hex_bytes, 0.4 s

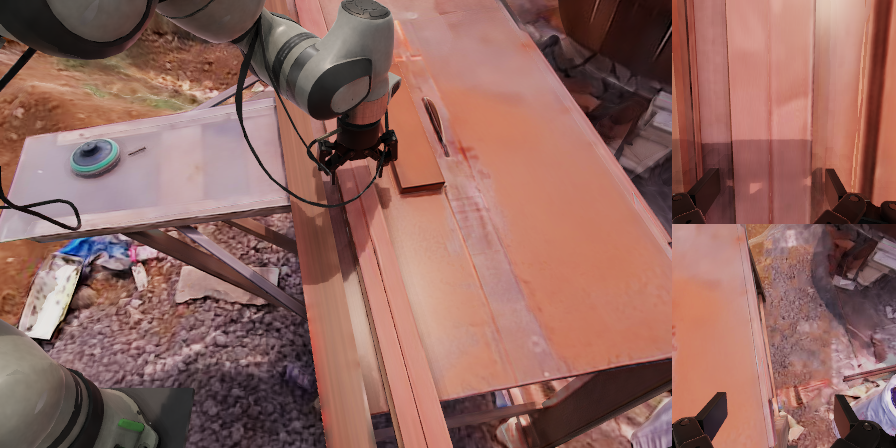R 673 342 475, 0 89 46, 100 2 -4, 88. L 37 704 607, 0 100 0, 98 0 19, 88. Camera 726, 0 82 58, 100 0 0

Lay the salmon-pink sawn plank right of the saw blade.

8008008008008008000007FE7FF81B80080080073E
